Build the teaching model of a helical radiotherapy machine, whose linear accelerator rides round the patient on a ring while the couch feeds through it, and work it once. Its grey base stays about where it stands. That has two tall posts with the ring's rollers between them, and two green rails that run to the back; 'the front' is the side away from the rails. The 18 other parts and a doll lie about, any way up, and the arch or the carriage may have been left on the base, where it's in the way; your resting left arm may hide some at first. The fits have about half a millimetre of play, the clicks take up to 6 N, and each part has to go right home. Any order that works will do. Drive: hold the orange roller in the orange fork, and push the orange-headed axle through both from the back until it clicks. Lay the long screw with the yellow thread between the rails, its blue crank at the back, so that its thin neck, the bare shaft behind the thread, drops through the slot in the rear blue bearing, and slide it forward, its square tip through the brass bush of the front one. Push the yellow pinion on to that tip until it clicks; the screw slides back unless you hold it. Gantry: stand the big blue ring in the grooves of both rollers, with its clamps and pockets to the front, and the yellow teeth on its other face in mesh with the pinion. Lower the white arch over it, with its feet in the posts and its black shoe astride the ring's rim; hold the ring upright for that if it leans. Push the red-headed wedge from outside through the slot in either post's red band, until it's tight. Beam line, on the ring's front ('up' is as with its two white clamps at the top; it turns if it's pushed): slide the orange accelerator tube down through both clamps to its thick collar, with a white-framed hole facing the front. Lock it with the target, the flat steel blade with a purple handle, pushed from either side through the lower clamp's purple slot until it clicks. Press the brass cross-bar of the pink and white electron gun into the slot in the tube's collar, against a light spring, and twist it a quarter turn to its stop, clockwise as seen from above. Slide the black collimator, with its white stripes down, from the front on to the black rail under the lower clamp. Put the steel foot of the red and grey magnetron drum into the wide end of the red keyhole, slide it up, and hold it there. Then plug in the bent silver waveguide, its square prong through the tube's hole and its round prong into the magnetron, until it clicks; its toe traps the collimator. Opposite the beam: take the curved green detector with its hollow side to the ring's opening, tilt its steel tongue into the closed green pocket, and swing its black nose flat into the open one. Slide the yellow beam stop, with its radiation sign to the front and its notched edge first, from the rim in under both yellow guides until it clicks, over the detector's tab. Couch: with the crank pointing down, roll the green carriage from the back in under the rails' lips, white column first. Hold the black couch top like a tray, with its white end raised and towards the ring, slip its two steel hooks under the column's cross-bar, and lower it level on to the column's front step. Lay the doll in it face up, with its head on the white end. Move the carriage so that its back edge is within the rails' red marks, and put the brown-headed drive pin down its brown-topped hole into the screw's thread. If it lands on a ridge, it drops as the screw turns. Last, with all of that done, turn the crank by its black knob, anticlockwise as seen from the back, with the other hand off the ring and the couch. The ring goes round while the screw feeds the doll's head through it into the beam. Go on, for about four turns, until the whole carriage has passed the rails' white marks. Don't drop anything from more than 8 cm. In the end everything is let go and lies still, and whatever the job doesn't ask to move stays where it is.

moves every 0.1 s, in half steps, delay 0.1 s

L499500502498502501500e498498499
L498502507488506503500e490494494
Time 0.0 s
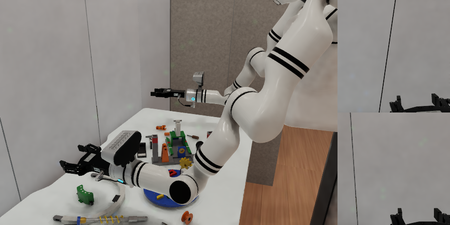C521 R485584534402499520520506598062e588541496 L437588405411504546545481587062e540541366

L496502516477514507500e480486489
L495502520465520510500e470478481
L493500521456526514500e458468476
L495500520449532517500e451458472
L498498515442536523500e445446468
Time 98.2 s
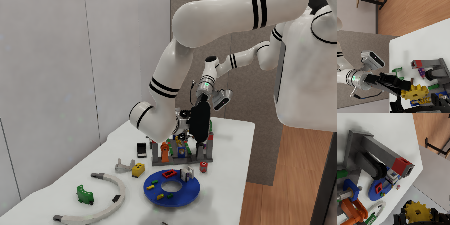C521 R522587448467540414544427449051e598537511 L520587448532543585489590458061e513503372

L506508513
L506508515
L505506511
L504502505500500500460
L501500502500500500460
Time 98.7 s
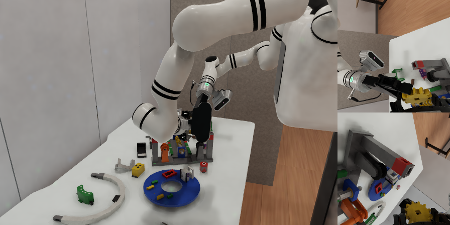C521 R522587448467540414544427449051e598537511 L521588451532543585489590458052e514504374

L500500500500500500460
L500500500500500500460
L500500500500500500460
hold
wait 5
R500498500500500500514
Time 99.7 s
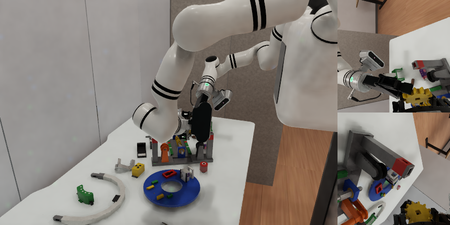C521 R522587448467540414544427449051e598537511 L521588451532543585489590458052e514504374

R500498500500500500509
R498498501500500500507
hold
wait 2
R506496515
R512490528
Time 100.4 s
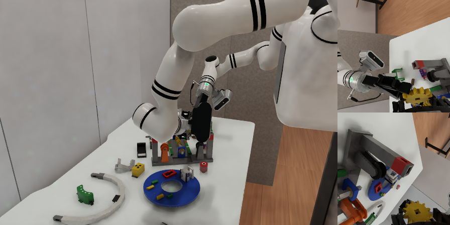C521 R522586448468540414545427449059e599537512 L521588451532543585489590458052e514504374

R507490525
R508490521
R507490519
R507490519
R506492515
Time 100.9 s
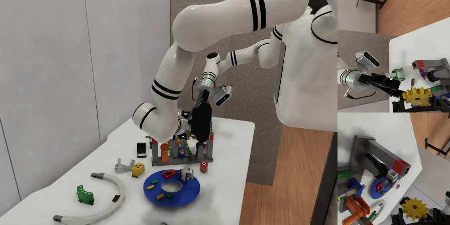C521 R524584454468540414544426449059e600535514 L521588451532543585489590458052e514504374

R506492515
R504492515
R504492515
R504494513
R502498508
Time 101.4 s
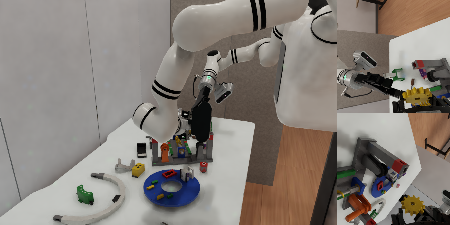C521 R526582457468540414544427449059e601534516 L521588451532543585489590458052e514504374

hold
hold
hold
R511486526500500500465
R520470550500500500465
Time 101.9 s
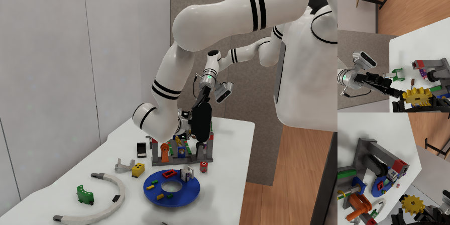C521 R526581459468540414545426449048e601533517 L521588451532543585489590458052e514504374

R514478544500500500476
R519484545500500500494
R528482555
R530480569
R521490544
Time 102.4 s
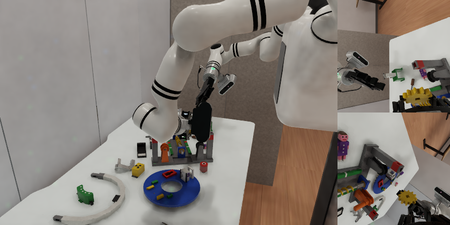C521 R532576472468539414545426449025e604529522 L521588451532543585489590458052e514504374

R522490542501504496500
R531486551499504496500
R533490557500504494500
R525494543497512482500
R519494530494518473500
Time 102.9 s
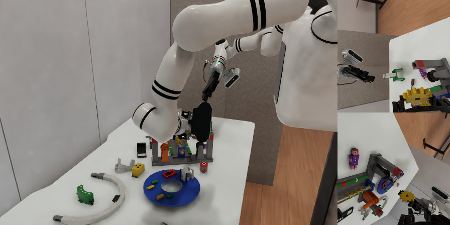C521 R538573482467541415539424448025e607525525 L521588451532543585489590458052e514504374

R519498524494522471500
R515500523494522471500
R514502521494522471500
R513500517494522471500
R515502515492522471500
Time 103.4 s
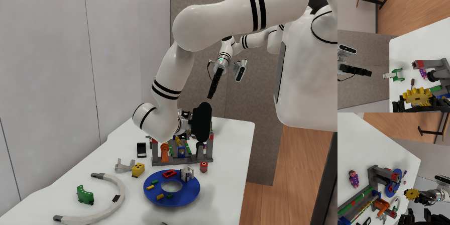C521 R543573488462545419502413450025e615523527 L521588451532543585489590458052e514504374

R513502515492524471500
R511504511492524471500
R511504511492524473500
R511504509490524474500
R511504509490524474500
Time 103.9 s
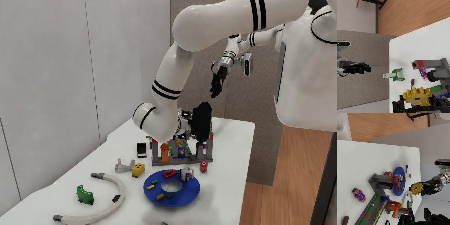C521 R545573491458548424472413460025e622521528 L521588451532543585489590458052e514504374

R510504507490524472500e529482506
R510504506490524472500e529480506
R507504509490524474500
R508504506491524476500
R507504504489526474500
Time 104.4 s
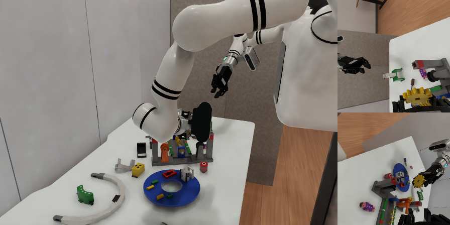C521 R547574493453553429442421480025e630518528 L521588451532543585489590458052e514504374

R509506504489526474500
R509506504489526476500
R507506502489526476500
R507506502487526477500
R506506500487526477500
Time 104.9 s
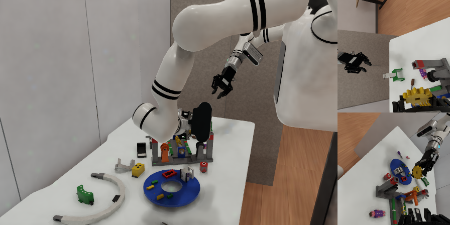C521 R549575493449556434423436505025e637515528 L521588451532543585489590458052e514504374

R506506500487528477500
R506506500487528477500
R506508500487528477500
R506506498486526479500
R506506498486526479500
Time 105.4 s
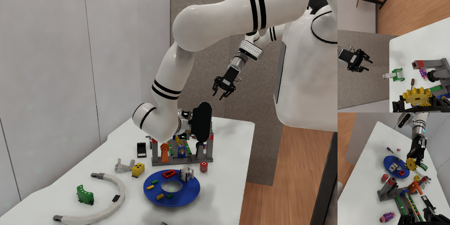C521 R550577493446559440416456533025e643511527 L521588451532543585489590458052e514504374

R504506499485528477500
R503506497486528479500
R503506497486528481500
R505508496486528481500
R503508497484530482500
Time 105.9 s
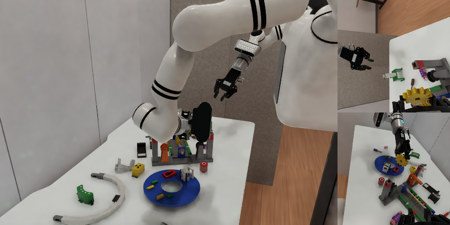C521 R551578493443561446421477557025e646508526 L521588451532543585489590458052e514504374

R503508497484530482500e511472503
R503508495484528482500e506470507
R499506498484528482500
R499506498484530482500
R501506496485530483500
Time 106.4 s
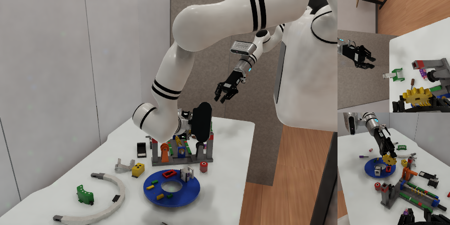C521 R551580492440564452438500578025e649502526 L521588451532543585489590458052e514504374

R501506496485530483500
R500508494483530484500
R498506494484528486500
R498506494484530486500
R498506492484530486500
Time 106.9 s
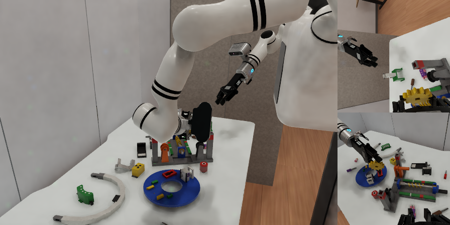C521 R551583490437566459467524591025e649497528 L521588451532543585489590458052e514504374

R496506493484528488500
R494506493484530488500
R492504494484530488500
R490502493485530490500
R488504495483530490500
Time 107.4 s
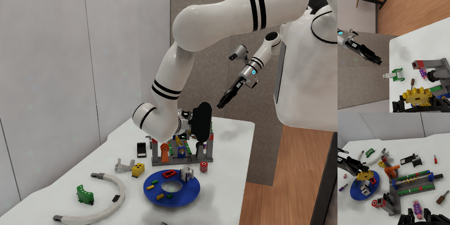C521 R551586488435569467497542591025e644493531 L521588451532543585489590458052e514504374

R487502491481530491500
R487504491481532493500
R489504489481532493500
R490506486481532491500
R487506485479532491500
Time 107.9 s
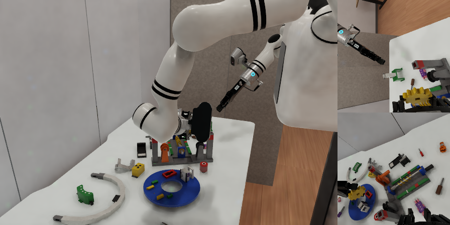C521 R550588487433570474527555579025e639495533 L521588451532543585489590458052e514504374

R485506485479532493500e497536497
R489508484479532493500
R490510480477534492500
R490512480477534492500
R488510479477532494500
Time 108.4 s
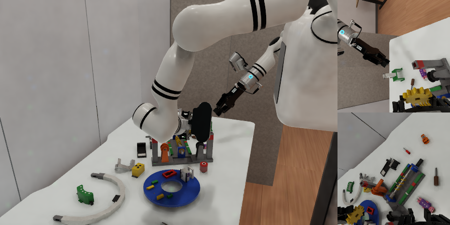C521 R548591484432571482551564557025e638504531 L521588451532543585489590458052e514504374

R488510479477532494500
R486514479476534494500e512564470
R483514478476534496500e516568462
R487518475476534496500
R483518476478534496500
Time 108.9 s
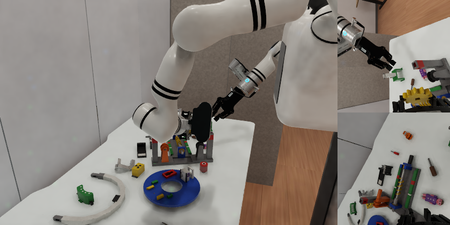C521 R544594480430571488565570529025e638517526 L521588451532543585489590458052e514504374

R466526468482526497500
R453536459485518498500
R457528464490512501500e475560455
R455524467496506501500e470550459
R450530468
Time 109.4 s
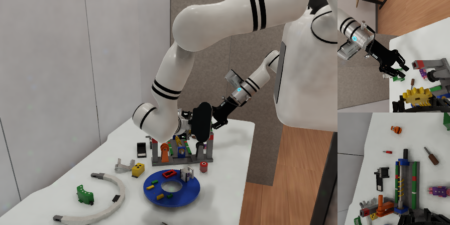C521 R536601474430571492570570509025e633533516 L521588451532543585489590458052e514504374

R445530468
R465516479
R472512483
R470514488
R469514486
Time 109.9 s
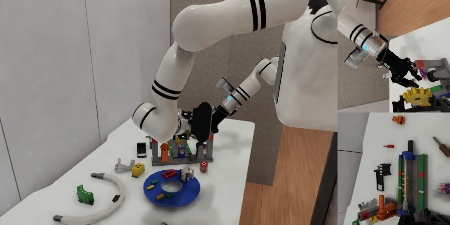C521 R527608469430571493571570509025e625540510 L521588451532543585489590458052e514504374

R474510489
R481506491
R485504492e497508488
R486506494e499508488
R488508495
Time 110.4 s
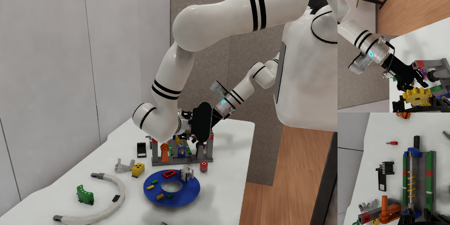C521 R521610467430571492570571509025e620542508 L521588451532543585489590458052e514504374

R488508495
R486506494
R488504495
R493502498
hold
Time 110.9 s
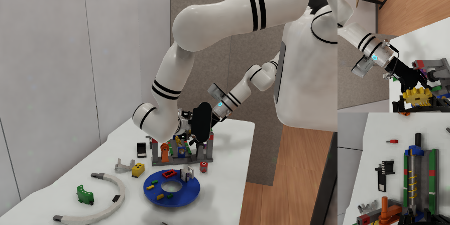C521 R519612467430571492571570509025e619543506 L521588451532543585489590458052e514504374

hold
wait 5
R491510496499500502500
R481518493
R481516493
R484512494
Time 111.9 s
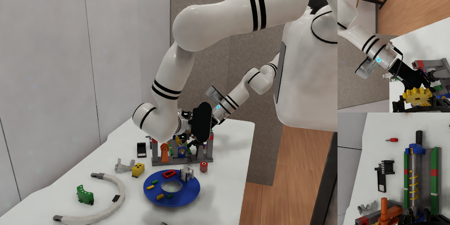C521 R517615466429570492570571508025e617544505 L521588451532543585489590458052e514504374

R486510496
R487510499
R489508497
R491510498
R489510497
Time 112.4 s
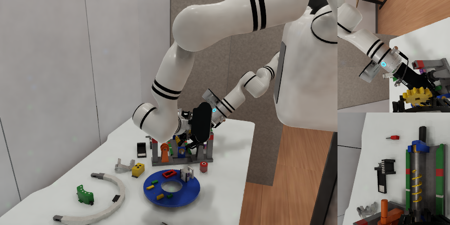C521 R514617466429570492570571508025e615545503 L521588451532543585489590458052e514504374

R489506499
R495502497500498500476
R498500499500498500476
R501500502500500500487
R501502502500500500489
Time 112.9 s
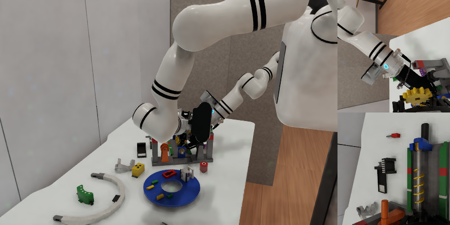C521 R512618465429570491570571508012e613545503 L521588451532543585489590458052e514504374

R501502502500500500489
R501502502500500500489
hold
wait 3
L497490490494492493490
L493478481490484486490
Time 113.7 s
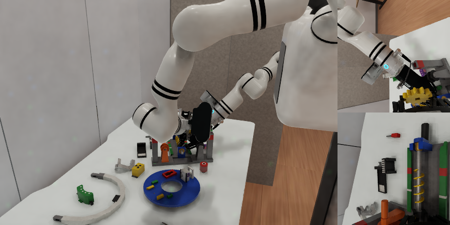C521 R512618465429570491570571508012e613545503 L521588451531543585491590458052e514503374

L487482483486476481490
L484498488484472480490
L490510493484470480490
L490512494484470480490
L493518496485470477490
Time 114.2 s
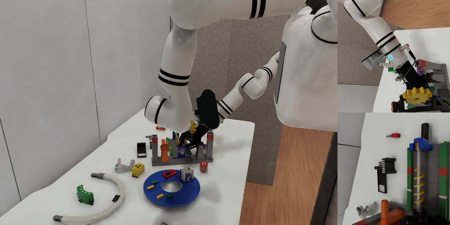C521 R512618465429570491570571508012e613545503 L520588447521549584517583447052e512495372

L493520498487470477490
L495526497488468479490
L496528495488468479490
L496532495489468476490
L495532495492468477490
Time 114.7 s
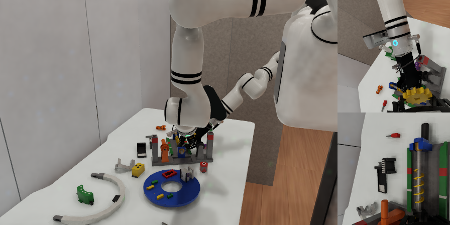C521 R512618465429570491570571508012e613545503 L517594447507556582550569448052e512495371

L499534498492466477490
L503536497492466477490
L503536497493466477490
L503538497493466477490
L504538499495466476490
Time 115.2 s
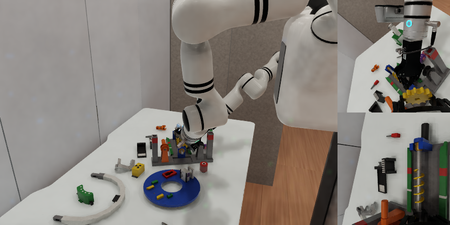C521 R512618465429570491570571508012e613545503 L516602446494561579573556462052e513500369

L504536501496466478490
L502536501496466478490
L505536505498466478490
L504536505500466479490
L504534507501464481490
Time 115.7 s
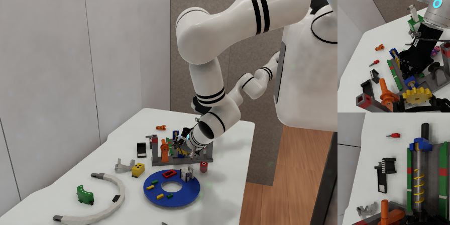C521 R512618465429570491570571508012e613545503 L515610447482565574591540486052e515507371

L503530512501468483490
L506526515500474485490
L501522512501480489490
L503514510502488493490
L502510508501494498490
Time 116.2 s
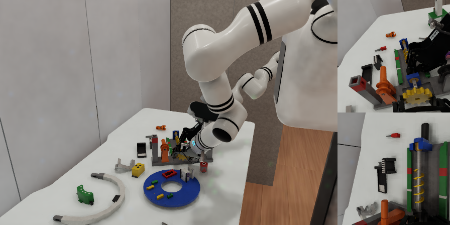C521 R512618465429570491570571508012e613545503 L515616449474567569595529508052e518514374

L501510510
L499510513
L501510512499498498490
L503508512
L502504508
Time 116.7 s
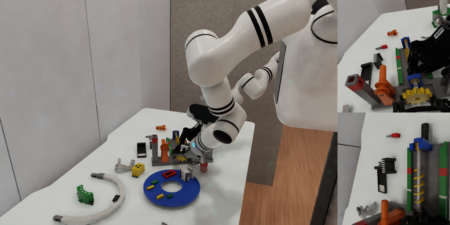C521 R512618465429570491570571508012e613545503 L515619452472567568595528511052e519516375

L501502504
hold
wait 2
L504502501
L505504503
L504502501
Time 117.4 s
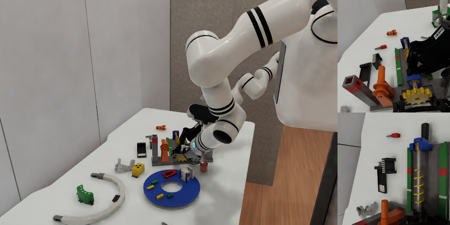C521 R512618465429570491570571508012e613545503 L515620453473568568595528511052e519517376

hold
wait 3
L499502504
L498502509499500498490
L499500511
L497498511
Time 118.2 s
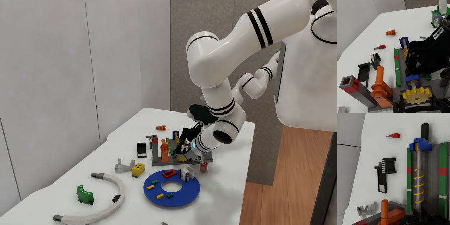C521 R512618465429570491570571508012e613545503 L515620453473568568596527511052e520517377

L498500509
L500500508
L500500506
L499498504
hold
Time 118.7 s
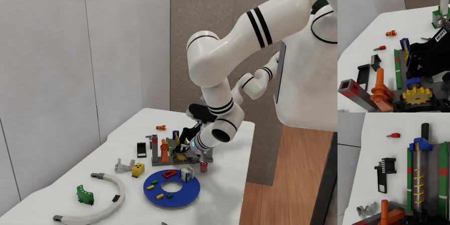C521 R512618465429570491570571508012e613545503 L515620455473568568596527511052e520517378

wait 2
L500500508
L499500513
L499500513501502502490
L499500513
L499498513
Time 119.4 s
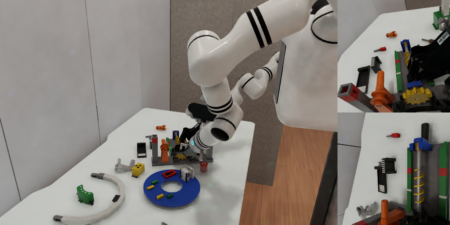C521 R512618465429570491570571508012e613545503 L515620457473568568596527511052e520517379

L500498515
L500496515
L501496510
L500498506
L500498506
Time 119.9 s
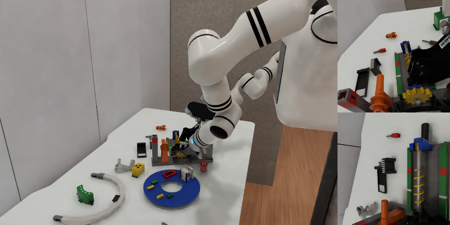C521 R512618465429570491570571508012e613545503 L514620458473568568596527510052e521517381

L500496506
L500496506
L500496506
L500496506
L500496506
L500496506
L500496506
L502496506
L502496506
L500496506
R501500502500500500514 L501498504
R501500502500500500509
R511492501500500500507 L501498502501500502514
R519482503 L501498502501500502505
R530472504 L503492497
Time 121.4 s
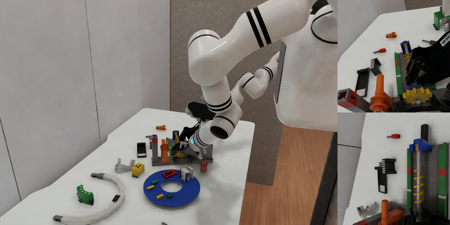C521 R514616465429570491569572508021e615544504 L514619459472567568595528511058e520517381

R535468507 L507490488
R535472505 L502488485
R520486505 L499494488
R507496502 L502492485
L503488481
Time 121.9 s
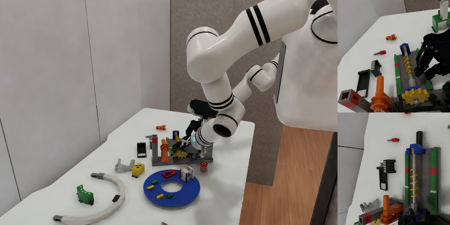C521 R519611466429570491569572508021e619543506 L516617457473567569595528511057e520515380

L503488481
L504490484
L500490485
L500490485
L500490485
